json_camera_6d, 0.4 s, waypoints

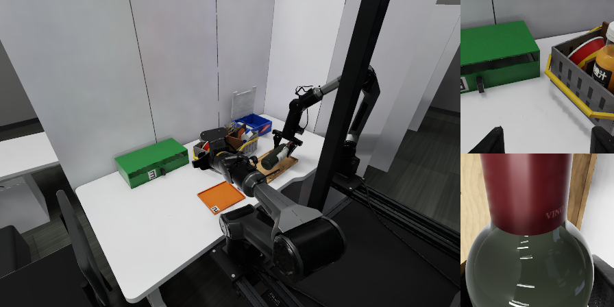R 241 -10 1068, -20 87 45, 75 43 -51, 61. L -67 7 757, -36 -11 93, 92 -22 33, 49. Camera 662, 0 -84 -54
{"right": {"position": [0.241, -0.010, 1.068], "rotation": [0.634, -0.230, 0.738, 0.747, 0.431, -0.507], "gripper": 0.061}, "left": {"position": [-0.067, 0.007, 0.757], "rotation": [-0.171, -0.968, -0.184, 0.917, -0.224, 0.330], "gripper": 0.049}}

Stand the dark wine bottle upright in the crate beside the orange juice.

{"right": {"position": [0.210, -0.073, 1.082], "rotation": [0.463, -0.444, 0.767, 0.816, 0.552, -0.173], "gripper": 0.020}, "left": {"position": [-0.067, 0.007, 0.757], "rotation": [-0.171, -0.968, -0.183, 0.917, -0.225, 0.331], "gripper": 0.050}}
